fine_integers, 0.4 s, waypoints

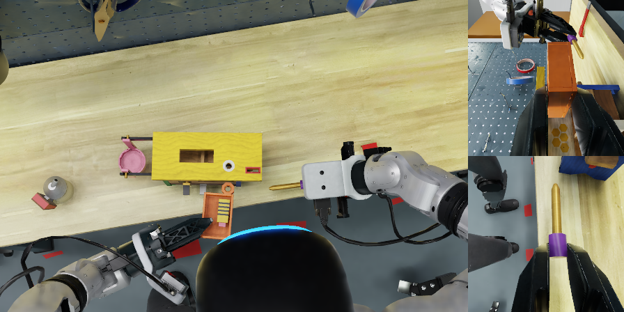R 210 -98 60, 8 60 -79, 100 0 10, 14. L 164 67 94, 34 -94 0, -1 -1 -100, 18. Camera 103 32 1029, 17 -2 -99, -11 -99 0
21002,-9783,5958,-18495,-19105,-7252,1358,16417,6692,9367,-3667,20310,-20451,1781

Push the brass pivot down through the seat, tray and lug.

21663,-9621,12607,-14875,-24668,-7861,0,16416,6675,9353,-3670,20312,-20445,0
